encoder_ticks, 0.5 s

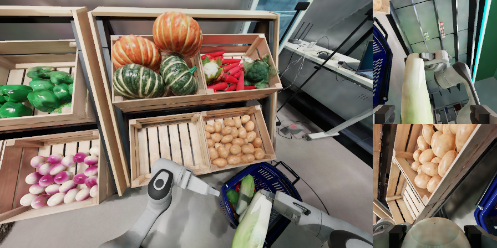R joints 8 -6 -19 -105 63 99 27, 567 -186 582, 23 87 -45, 8 -47 -88, 59. L joints -8 -17 5 -122 -91 96 77, 474 32 630, 5 -100 1, -28 -1 96, 77. Camera 357 120 1160, 58 25 -78, 43 -90 2
2142,1983,1836,853,2760,3170,2352,59,1958,1855,2105,658,1018,3141,2918,77

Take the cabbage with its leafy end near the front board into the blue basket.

2125,2063,1831,960,2595,3218,2470,18,1967,1847,2104,645,1025,3135,2919,78
